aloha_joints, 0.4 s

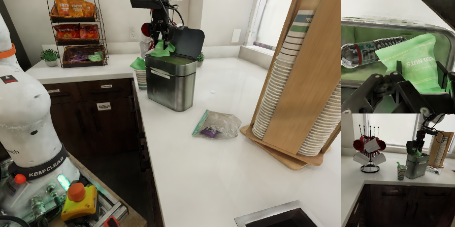R joints 0 -2 -1 -109 -1 107 1, 552 -9 254, 0 0 -100, 4 100 0, 50. Camera -64 -502 406, 69 49 -54, 58 -81 2
[0.001, -0.043, -0.015, -1.900, -0.012, 1.870, 0.020, 0.56]

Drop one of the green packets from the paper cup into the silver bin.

[0.001, -0.038, -0.015, -1.892, -0.012, 1.864, 0.020, 0.13]
